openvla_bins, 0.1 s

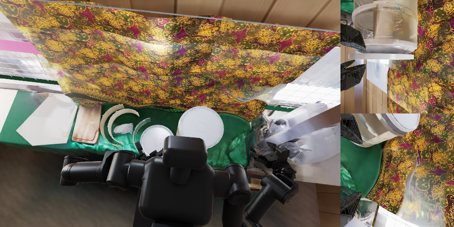R 498 167 1160, -22 -54 81, 97 -20 13, 95. L 34 174 1164, 84 -51 20, 1 -34 -94, 32. Camera 1500, 2 -34 -94

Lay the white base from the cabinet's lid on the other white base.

128 128 128 128 128 128 255 136 124 131 127 128 128 87
